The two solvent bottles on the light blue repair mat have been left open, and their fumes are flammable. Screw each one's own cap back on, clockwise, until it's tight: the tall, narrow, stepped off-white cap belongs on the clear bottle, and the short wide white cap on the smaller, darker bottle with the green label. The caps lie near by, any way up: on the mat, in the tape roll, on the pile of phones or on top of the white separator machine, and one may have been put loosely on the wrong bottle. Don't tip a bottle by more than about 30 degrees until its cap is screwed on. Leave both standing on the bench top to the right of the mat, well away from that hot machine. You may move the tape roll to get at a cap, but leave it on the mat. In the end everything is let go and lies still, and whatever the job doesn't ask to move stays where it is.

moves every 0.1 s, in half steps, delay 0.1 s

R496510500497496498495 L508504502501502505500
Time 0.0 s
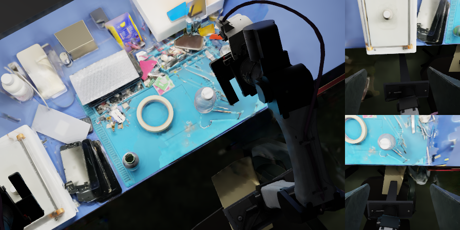C578 R537746318475587543586499552087 L415749247478588542587498549087

R492520502494492494495 L516510505501506510500
R482546503487484487491 L535516507506512525500
R474568505481474481493 L551516508511516537500
R470580507477468477491 L563518503515516542493
R468582511478466475494 L562520502515512544493
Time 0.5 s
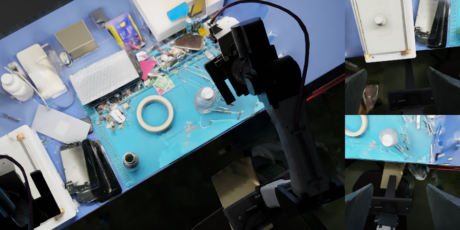C578 R533755318478593531580499560074 L424755250471582549592510538085

R468582511481464474491 L557528502519508542494
R469582509481464474494 L553532504522506541500
R470582510481462474491 L552532503526502539500
R469582512480462476494 L552530503529500536500
R469578512481464477500 L550530502535496531500
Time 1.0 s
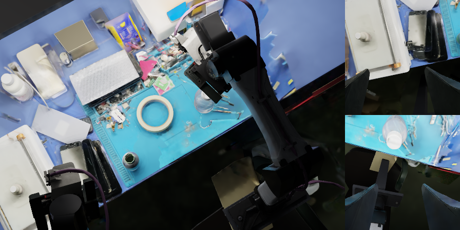C578 R527771319489599512566498575062 L439762254461564566592527528080

R472576511483464478500 L547528503540494527500
R479558508487472483500 L546528505543494521500
R484542507491478488500 L546528505543492517500
R491522506497486493500 L547530503542492511500
R494510506499490497500 L546530502543492507500
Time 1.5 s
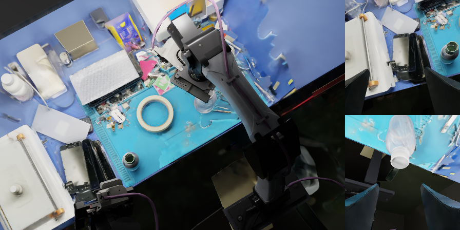C578 R522784320500600499552501585060 L457771259461533586590531529080

R497504505501492498500 L546532502542492500500
R495504504501494498500 L546534502537492497500
R495504504 L521524496522490499500
R495504504 L518526497514492499500
R495502504 L525522501520494494500
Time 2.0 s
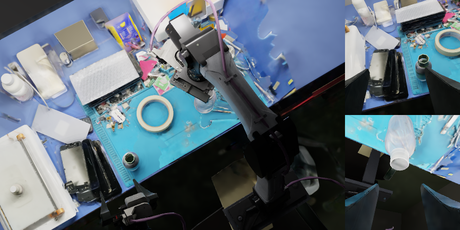C578 R522784321501600499551501586060 L467776261462511592592517536080

R495500504 L534526502519498493500
R495498504 L518526497506498501500
R498498503 L514520497503498502500
R498496503 L514514499505500499500
R498496503 L516514500507500497500
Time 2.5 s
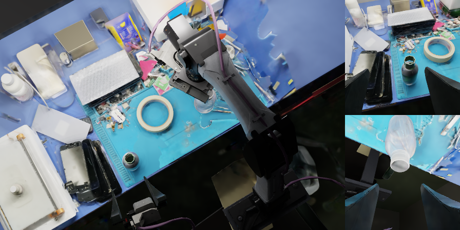C578 R522785321502600498550501587060 L473780262462504593593508537080

R498496503 L514514499504500500500
L514512499504502500500
L514512499502502501500
L508510498
L510508499502500501500
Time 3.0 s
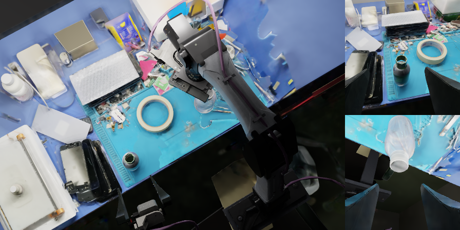C578 R522784321501600499549500587060 L476782263463501593593503537080

L512506500505500496500
L508510498
L504508498
hold
hold
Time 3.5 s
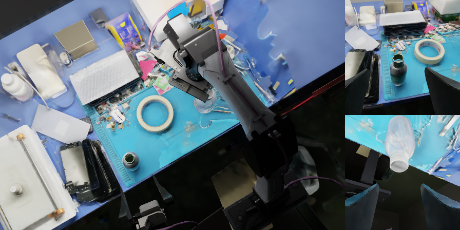C578 R522784321501600499549500587060 L477783263463500593593501537080

hold
hold
hold
hold
hold
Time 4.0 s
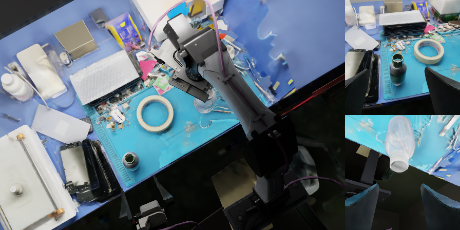C578 R522784321501600499549500587060 L478783263463500593593500537080

hold
R501512498 L501510503499498502500
R501522498 L499520506499494502500
R500544496 L499546513497484501500
R506562487 L496564519496478500500
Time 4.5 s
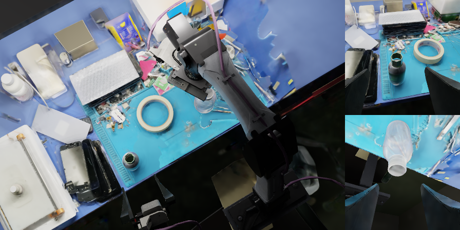C578 R521787323500600501549499587060 L479786264461500592592500539080

R508558484 L493576524493470500500
R509546482 L496570530500468493500
R507528485 L496560537506466487500
R507518485 L490560536507466488500
R506510487 L483546539510470487500
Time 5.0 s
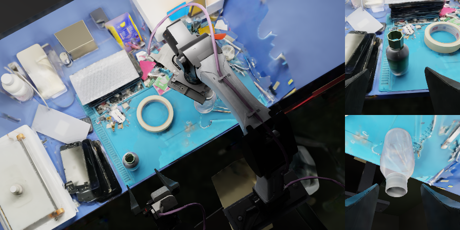C578 R521795322500600500549500587060 L479804268446504584584509553080

R506508487 L476534544510478487500
R506506487 L468518549509484489500
R506506487 L467512550507492492500
R506506487 L477510547
R506506487 L482510541
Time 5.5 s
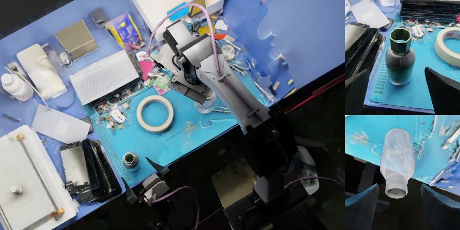C578 R521796322501600500549500587060 L473809275437503578578501563080

R503502490499500502460 L493506531
R501498494501500503460 L499500525
R500494496501500503460 L504498521
R501492498502500501470 L503498518
R500492500502500501470 L501498517
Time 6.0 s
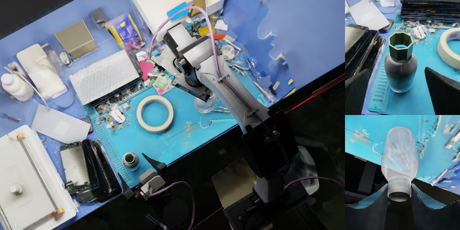C578 R522797321501600499549500587031 L471811277438504578578503562080

R500494500502500501470 L501498514
R500484500 L500498512
R500476500 L500498507
R499466502 L500500504500500500460
R496458507 L502500501498500499460
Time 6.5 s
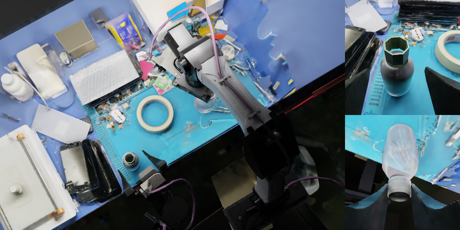C578 R522795320502600498549501587031 L471810279438503578578501562062

R494460510 L500500500498500499460
R495466509 L500498500501500498460
R495470509 L499500497501500498460
R495472509 L499500497500500500460
R495472509
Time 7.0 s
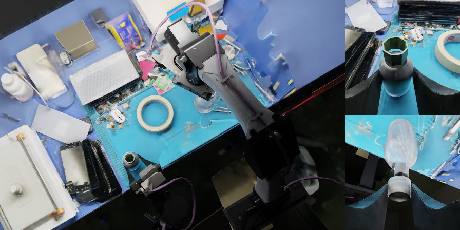C578 R522790320502600499549500587031 L471810279438504578578502562042

R496474507
R496476507
R496482507
R495488509
R496492507
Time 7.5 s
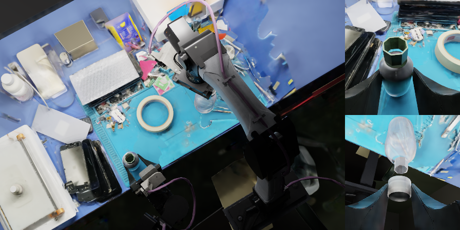C578 R522787321501600499549500587031 L471810279438504578578502562042

R496492507
R496492507
R496492507
R497496505
hold
hold
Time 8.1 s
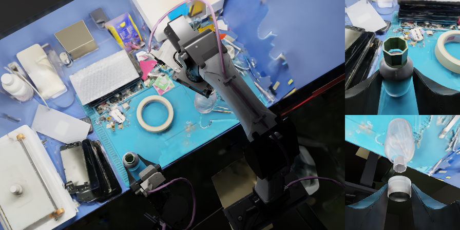C578 R521785321500600501549499587031 L471810279438504578578501562042

R499504502
R500506500
R500506500
R500506500
R500506500
R500504500
hold
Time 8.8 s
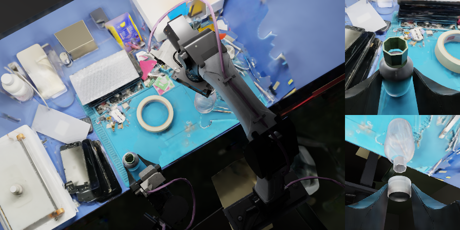C578 R521785321500600500549500587031 L471810279438504578578502562042

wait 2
R492498493500494500490
R482494487500488500490
R463488473500474500490
R448480466500462500490
R437480462502452501490
R435486461502448501490
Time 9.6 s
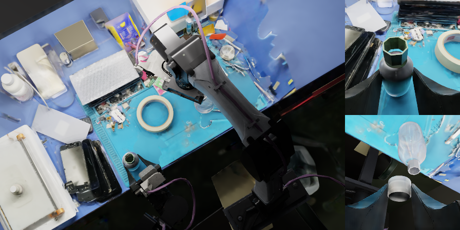C578 R515783316501600499537500593031 L471810279438504578578502562042

R434498458501446498490
R436508459501446498490
R436516459501446498490
R438520460501446498490
R434522462502446501490
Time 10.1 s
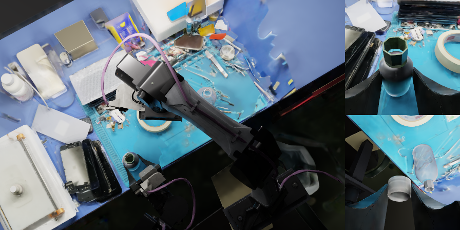C578 R499784304503600499499501600031 L471810279438504578578502562042

R431524463502444501490
R431522463502444501490
R428522464502444501490
R428520464503446502490
R433518469503450502490
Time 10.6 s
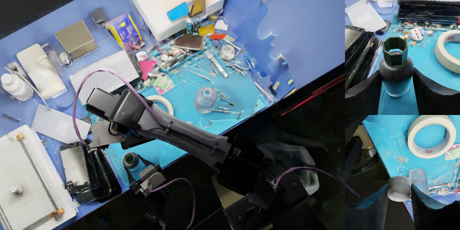C578 R485789294504600499464502593031 L471810279438504578578502562042

R450514479502460504490
R457510486502466504490
R464508490501470503490
R463508487501472503490
R470510489502476501490
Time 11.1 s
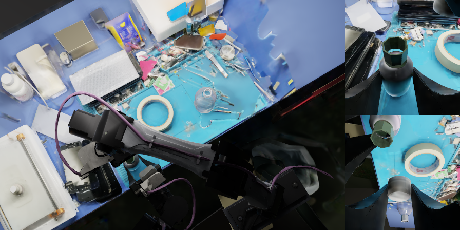C578 R477792289503600500444502583031 L471810279438504578578502562042

R475508492502480501490
R481504496502486501490
R483502497501488503490
R481502496501488503490
R481504493502486501490
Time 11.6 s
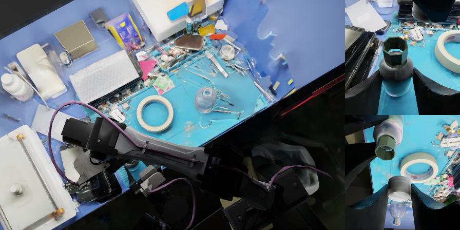C578 R473793287503600501438502578031 L471810279438504578578502562042

R481506493502484501490
R486506496502488501490
R490502501502492501490
R493500503
R493500503
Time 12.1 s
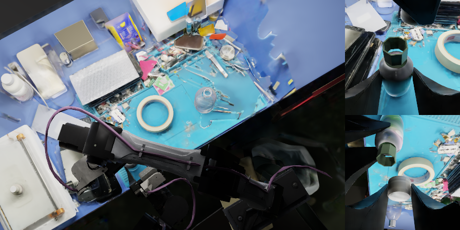C578 R471794286503600501434502575031 L471810279438504578578502562042

R495500501
R493500503
R495500501
R497502501
hold
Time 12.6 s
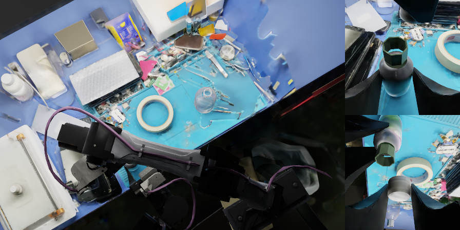C578 R471793286503600501433501574031 L471810279438504578578502562042

hold
hold
hold
R500502488
R499502478497500501490
R498508461
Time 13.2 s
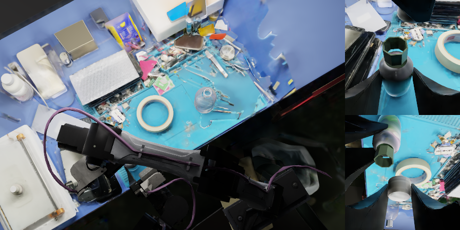C578 R470793285502600502431500573031 L471810279438504578578502562042

R499514451496502502490
R504524458495504501490
R509526470495508501490
R510526483496508502490
R512540488496508500490
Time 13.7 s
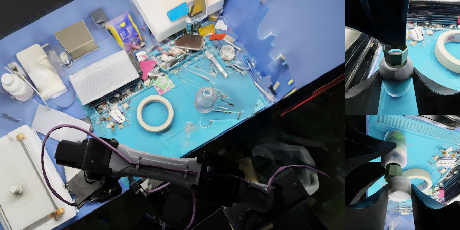C578 R468797280499600503430497571031 L471810279438504578578502562042

R513540489494506494490
R514550492494506491490
R516558493494506491490
R514562492494506491490
R513564494493504489490
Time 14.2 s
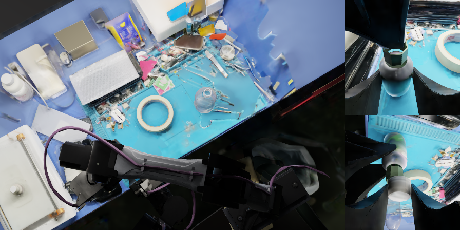C578 R469797279496600503431495572031 L471810279438504578579502562042

R509566496493504489490
R501560498494532491490
R504524500495560497490
R501522498494582499490
R501520498494594499490
